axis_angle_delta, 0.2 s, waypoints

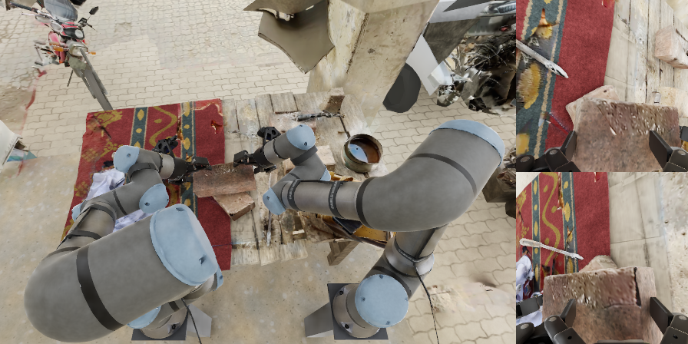R 461 57 134, 17 58 -80, 4 -81 -58, 88. L 436 210 134, 34 -51 -79, 20 -78 59, 88. Camera -106 16 990, 54 -1 -84, 0 -100 1

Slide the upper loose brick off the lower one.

right position: 2.4 0.6 0.6; rotation: 0.96 -0.08 0.26 1.9; gripper: 8.7
left position: 2.5 -0.4 0.3
